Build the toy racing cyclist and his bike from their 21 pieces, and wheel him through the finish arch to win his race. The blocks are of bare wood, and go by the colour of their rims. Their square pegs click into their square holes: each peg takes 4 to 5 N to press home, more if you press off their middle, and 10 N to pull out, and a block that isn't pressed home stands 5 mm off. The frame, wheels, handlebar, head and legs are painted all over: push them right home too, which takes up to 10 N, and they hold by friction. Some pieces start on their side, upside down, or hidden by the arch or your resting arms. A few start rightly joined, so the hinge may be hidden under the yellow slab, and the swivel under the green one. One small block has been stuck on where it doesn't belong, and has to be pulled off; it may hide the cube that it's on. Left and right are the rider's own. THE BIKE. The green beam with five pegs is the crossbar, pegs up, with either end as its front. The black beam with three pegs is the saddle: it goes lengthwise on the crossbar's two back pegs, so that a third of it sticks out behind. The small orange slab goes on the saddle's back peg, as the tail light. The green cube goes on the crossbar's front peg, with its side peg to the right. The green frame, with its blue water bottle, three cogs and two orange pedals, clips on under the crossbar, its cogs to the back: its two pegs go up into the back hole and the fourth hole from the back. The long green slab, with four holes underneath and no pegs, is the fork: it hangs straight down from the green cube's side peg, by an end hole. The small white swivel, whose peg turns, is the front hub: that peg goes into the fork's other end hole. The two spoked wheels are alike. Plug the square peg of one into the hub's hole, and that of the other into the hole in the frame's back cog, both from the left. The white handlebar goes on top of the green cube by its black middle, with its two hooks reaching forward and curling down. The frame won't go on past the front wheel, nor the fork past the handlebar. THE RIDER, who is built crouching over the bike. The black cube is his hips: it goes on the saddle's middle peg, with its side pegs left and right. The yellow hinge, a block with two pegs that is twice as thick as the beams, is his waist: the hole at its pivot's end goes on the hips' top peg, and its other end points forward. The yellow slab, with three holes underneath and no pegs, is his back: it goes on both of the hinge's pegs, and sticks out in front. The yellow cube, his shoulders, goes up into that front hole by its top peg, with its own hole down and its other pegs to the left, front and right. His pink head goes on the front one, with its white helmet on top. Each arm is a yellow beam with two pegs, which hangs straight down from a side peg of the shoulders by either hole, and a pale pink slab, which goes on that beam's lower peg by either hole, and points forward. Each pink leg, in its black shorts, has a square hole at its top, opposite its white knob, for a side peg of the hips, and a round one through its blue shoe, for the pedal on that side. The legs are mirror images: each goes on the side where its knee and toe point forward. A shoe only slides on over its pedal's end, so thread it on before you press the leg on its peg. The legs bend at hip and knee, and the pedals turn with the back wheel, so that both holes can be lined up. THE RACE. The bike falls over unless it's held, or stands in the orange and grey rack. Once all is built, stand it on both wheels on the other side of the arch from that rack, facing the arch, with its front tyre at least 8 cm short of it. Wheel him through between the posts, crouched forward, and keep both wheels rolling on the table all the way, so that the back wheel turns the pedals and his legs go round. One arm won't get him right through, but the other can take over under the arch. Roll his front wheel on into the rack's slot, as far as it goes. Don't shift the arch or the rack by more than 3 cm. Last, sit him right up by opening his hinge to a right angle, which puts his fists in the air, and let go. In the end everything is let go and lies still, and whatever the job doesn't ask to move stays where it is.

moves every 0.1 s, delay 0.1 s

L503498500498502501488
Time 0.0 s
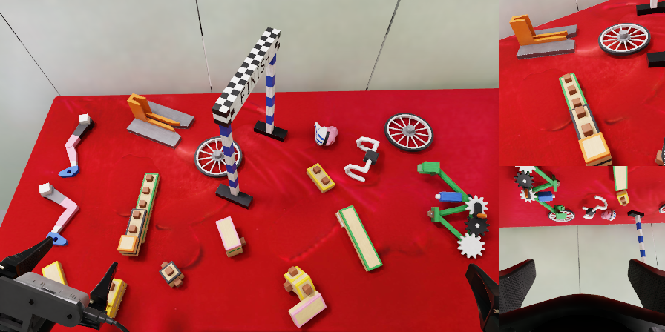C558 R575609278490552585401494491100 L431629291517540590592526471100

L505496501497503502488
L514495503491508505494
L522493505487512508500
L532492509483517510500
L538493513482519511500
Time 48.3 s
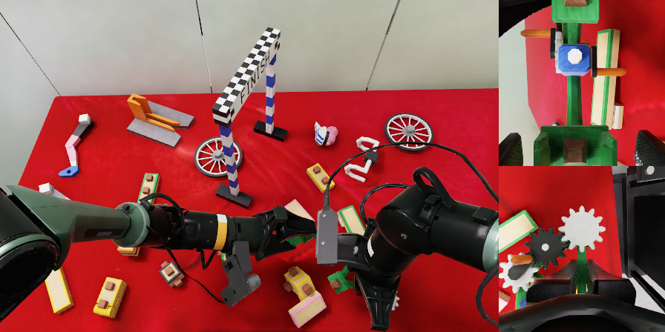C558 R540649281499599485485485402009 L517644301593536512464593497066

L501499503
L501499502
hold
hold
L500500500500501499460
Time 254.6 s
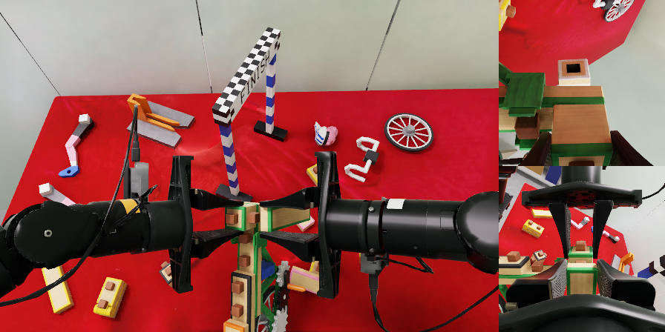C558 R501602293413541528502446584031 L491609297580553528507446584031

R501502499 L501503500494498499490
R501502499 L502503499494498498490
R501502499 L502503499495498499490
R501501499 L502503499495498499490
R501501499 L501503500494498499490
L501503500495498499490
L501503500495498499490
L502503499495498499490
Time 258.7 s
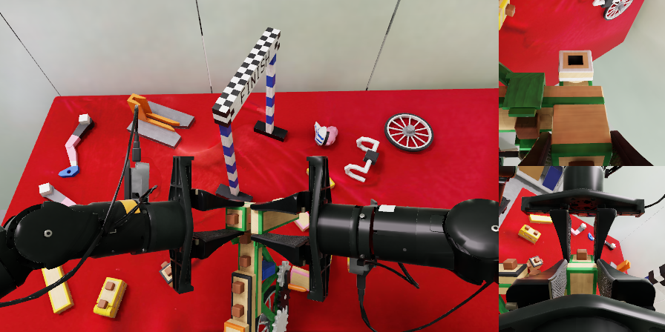C558 R498602292411536528502442582031 L491609297580553527507446584031

R500505501
R500505501
R500505501
R500505501
R500505501
R500504500
R500503499
R500502499
hold
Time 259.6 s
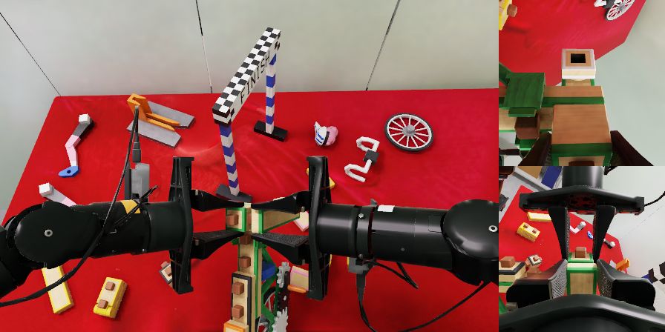C558 R498603293412537529503442581031 L491609297580553527507446584031

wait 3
R499502500498500499490 L502498498500501500490
R499503499 L504496496500502499490
R499504498 L503495498
R498504497498499499490 L503492500502500498490
R499507497 L503491501502500498490
R500509497498499498490 L503489501502500497490
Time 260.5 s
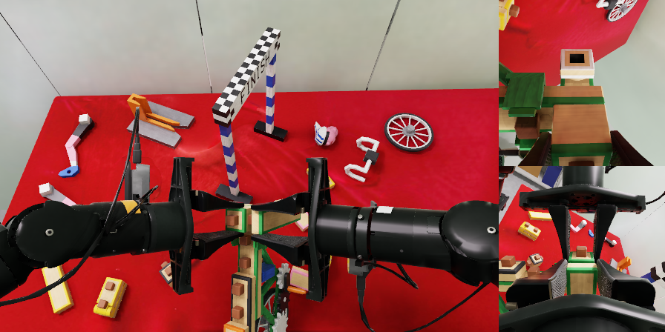C558 R498604293412538529503443582031 L491610297580553527507447585031

R498508493497497499490 L502488504503499497490
R496506489497496499490 L502487507503498497490
R499508493498498498490 L502486505503498497490
R501511498498500497490 L503485503503499496490
R498509492497497498490 L502484507504498496490
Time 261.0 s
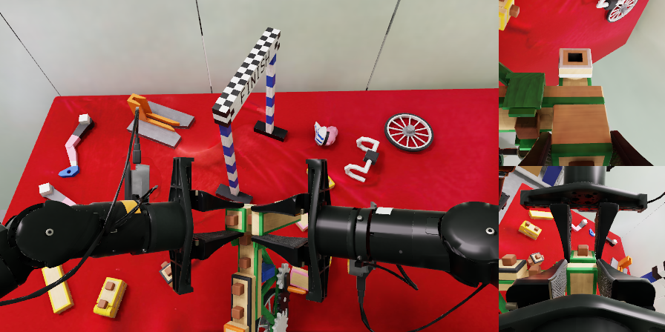C558 R498604293413538530503443582031 L491610297580553527506448585031

R495507485496494499490 L501484510505497496490
R496503492499496500490 L503490502502500497490
R497499499501498500490 L505496493500503499490
R497500498499499501490 L505494495
R497500498497500501490 L504492498502502498490
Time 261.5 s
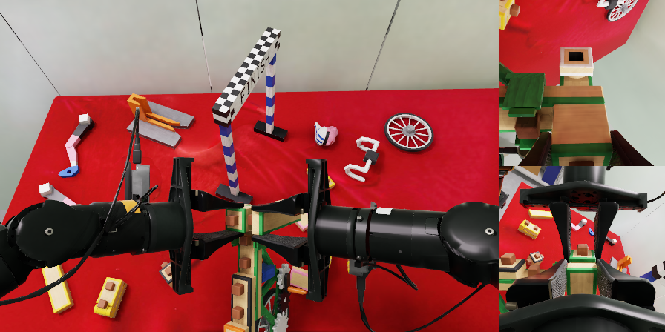C558 R498604293412538530503443582031 L491610296580553526507448585031

R499498499 L501495501502500499490
R500497500500500501490 L498499503502499501490
R500497500 L498499504
R500497500 L499499503
R500497500 L499498503
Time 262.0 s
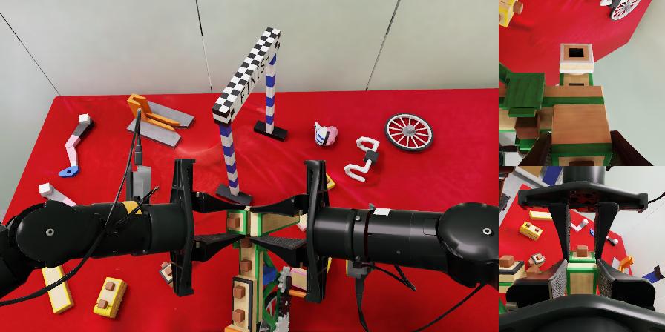C558 R497605292412538529503444583031 L491610296581553525507449586031

R500497500 L499498503503500500490
R500497500 L499498503503500500490
R500497500 L499498503503500500490
R500497500 L500498503
R500497500 L500498502
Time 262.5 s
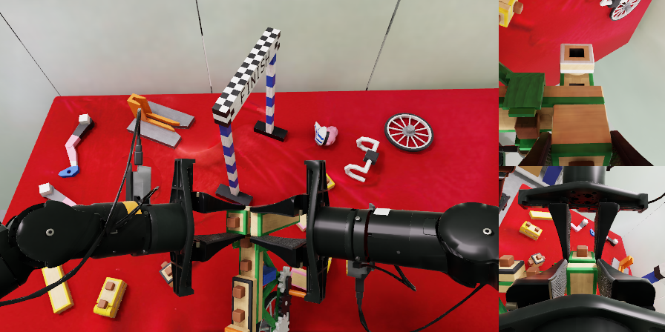C558 R497605292412538529503444583031 L492610296581553525507449585031

R500497500 L499498503
R500497499 L499498503
R499497499 L499498503
R499497499 L500499502
R500497499 L500498502
R500497499 L500498502
R499497499 L499499503
R499497499 L499499503
R500497499 L499499503
R500497499 L500498502
R499497499 L500498502
R499497499 L499499502
R500497499 L499499503
R500497500 L499498503
R500497499 L499499503
R499497499 L499499503
R499497499 L499499502
R497501498499499500490 L504493497501502498490
R495504496497498499490 L509487492500503496490
R493507497497498499490 L511483488500505495490
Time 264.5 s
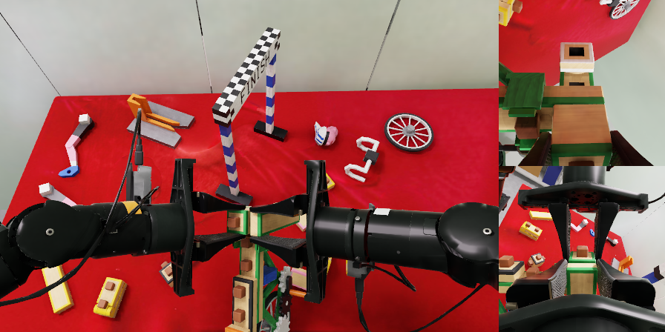C558 R497604292412538529503444583031 L492610296581553525507448585031

R491511497496498498490 L514478484500506494490
R492511497497498498490 L515476483500507493490
R492511496498497498490 L516473482500507492490
R492510495498497498490 L516472482500507492490
R492508494497496498490 L517472481499507492490
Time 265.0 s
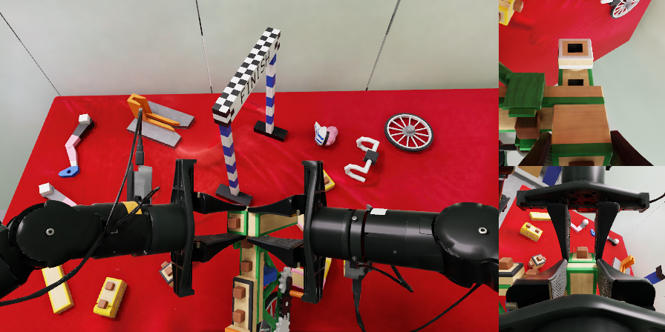C558 R497605292412538529504445583031 L492610296581553525508448585031

R493510493497496498490 L517473481501507492490
R493511492497496498490 L516474481502508493490
R494511495497497497490 L516474482501507493490
R496511498498498497490 L515474484499506492490
R495509498498498498490 L516473484498505492490
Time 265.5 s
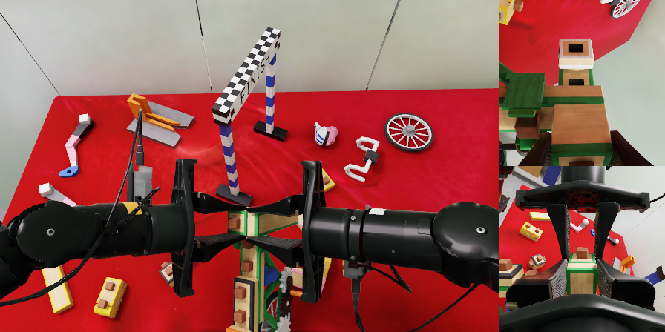C558 R496605292412539529504445584031 L492610296581553525507449585031

R495508498498498498490 L516472484498505491490
R496503497500498499490 L510481491500503494490
R497498497500498500490 L504490498502501498490
R499494498501498501490 L498498504503499500490
R500491499502499502490 L493505510503497502490
R500492499 L493506509503497503490
R500492499 L493506509502498503490
R499494498 L496502505502499502490
R498496497501498501490 L499499502502500500490
R498496497 L499499502
R498496498 L499499503
R498496498 L499499503
R499496498 L499499503
R499496498 L499499502
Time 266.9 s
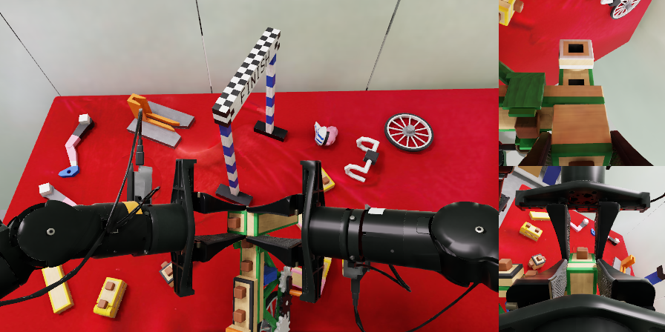C558 R496605293413539529504445584031 L492610296581553525507449585031

R499496498 L499499502
R499496498 L499499503
R499496498 L499499502
R498496497 L499499502
R498496497 L499499502
R498496497 L499499502
R499496498 L499499502
R499496498 L499499502
R499496498 L499499502
R499496498 L499499502
R499496498 L499499502
R498496498 L499499502
R498496497 L499499502
R498496497 L499499502
R499496498 L499499502
R499496498 L499499502
R499496498 L499500502
R499496498 L499500502
R499496497
R498496497
R498496497
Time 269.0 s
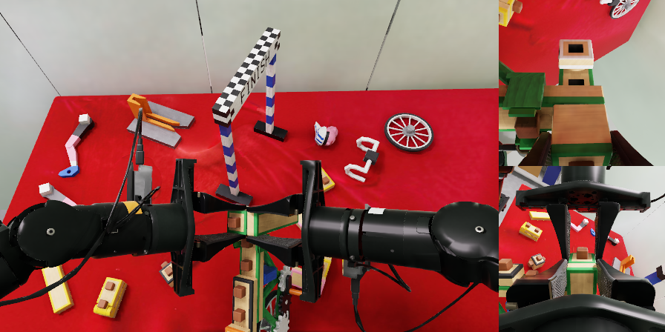C558 R496605293412539529504445583031 L492610296581553525508448585031

R500497501500500500490 L500500500
R502499504500502500490 L501499499499500499490
R502498504 L499501500499499500490
R501497503 L498504502
R501497502 L498503501
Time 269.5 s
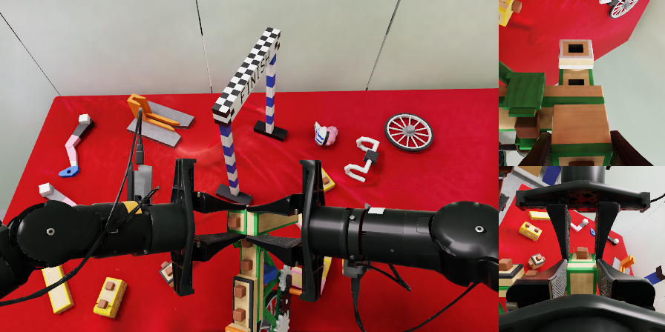C558 R496605293413539529504445583031 L492610296581553525508448585031

R501498502 L499502500
R501498502 L499503500
R501498502 L499503500
R501498502 L499502500
R501498502 L499503500
R501498502 L499502500
R501498502 L499503500
R501498502 L499503500
R501498502 L499502500
R501498502 L499503500
R501498502 L499503500
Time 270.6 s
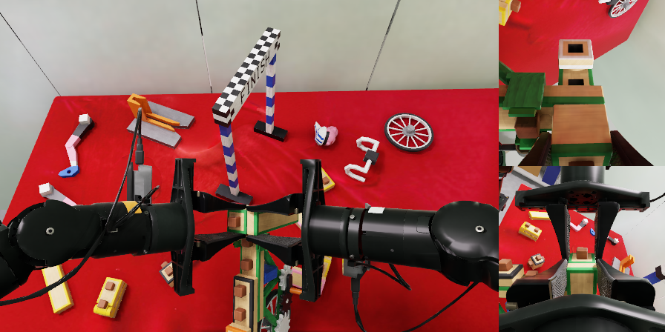C558 R496605293413539529504445583031 L492610296581553525507448585031

R501498501 L499503500
R501499502 L499502500
R501498502 L499503500
R501498501 L499503500
R501498501 L499503500
R500499501 L499502499499500501519
L500501499499500500519
L500501499500500500515
L501502497
R500498500 L502503495
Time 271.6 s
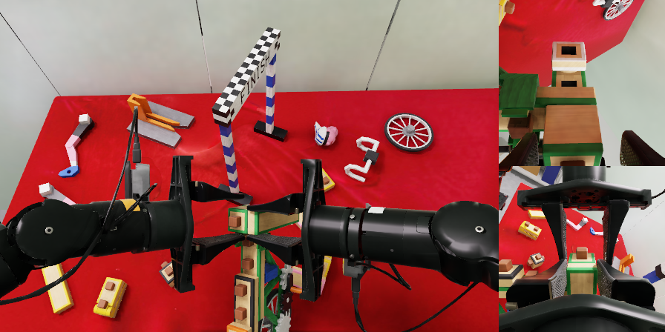C558 R496605293413539530504445583031 L491609297581552528505447585048

L502504494499503501500
L500502493499503501500
R500498500 L498501492498503501500
R500498500 L492498489498503501500
R500498500 L486495486498504501500
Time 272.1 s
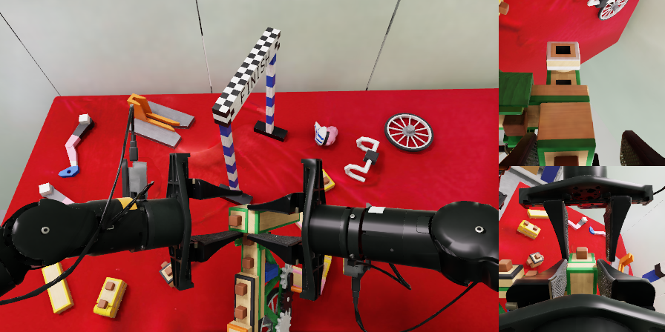C558 R497605294413539530504445583031 L490608298581551529504446584048

R502495497501499501490 L482493485498504502500
R505492494503498501490 L480493484498504502500
R513484486508495500490 L485497485498504503500
R519478478513493500490 L491499487498504502500
R526477473516492499490 L497502489498504502507
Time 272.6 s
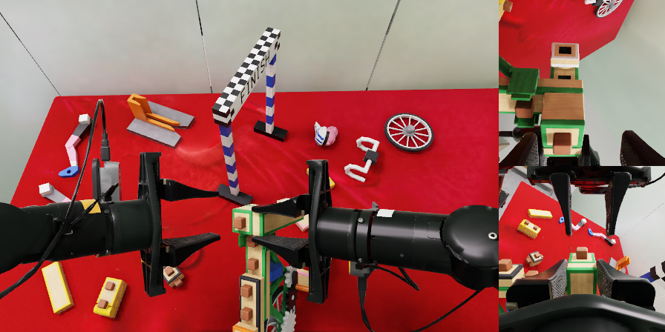C558 R500602290412537530501438578031 L483603295581551529504446584048

R530479471518492498490 L500503491498504502507
R532486471518493495490 L501504492498504502500
R532491473519494493490 L501504492498504502500
R526500480517494491490 L502504492498504502500
R521507487516494489490 L502504492498504502500
